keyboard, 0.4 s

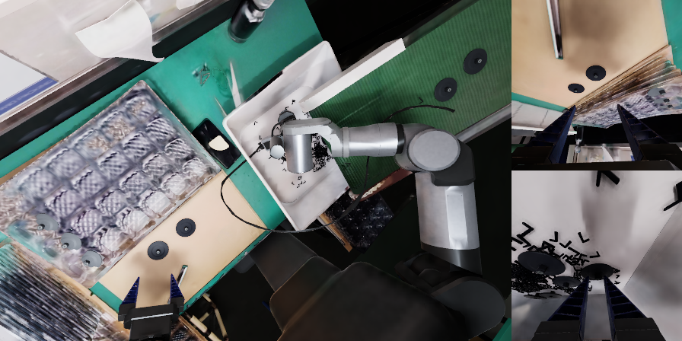R 409 730 60, 36 91 22, -53 0 85, 29. L -53 627 -380, 6 90 44, -99 0 12, 81. Camera 753, 35 93 -14, 93 -36 0

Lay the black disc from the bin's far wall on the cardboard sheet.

R> d1 f3 w2 x29
